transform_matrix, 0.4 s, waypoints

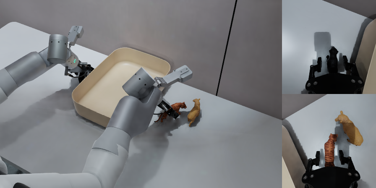R 641 -224 40, 56 -16 -81, -42 -90 -11, 48. L 644 155 39, 55 14 -82, 39 -91 11, 54. Camera -129 -573 931, 61 37 -70, 52 -86 0
right matrix: 0.715 -0.418 0.560 0.641 -0.400 -0.902 -0.163 -0.224 0.573 -0.108 -0.812 0.040; gripper: 0.048
left matrix: 0.733 0.395 0.554 0.644 0.382 -0.913 0.145 0.155 0.562 0.106 -0.820 0.039; gripper: 0.054

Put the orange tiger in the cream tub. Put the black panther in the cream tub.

right matrix: 0.715 -0.417 0.562 0.642 -0.397 -0.903 -0.164 -0.224 0.575 -0.106 -0.811 0.039
left matrix: 0.732 0.394 0.556 0.646 0.377 -0.914 0.151 0.157 0.568 0.099 -0.817 0.039; gripper: 0.052
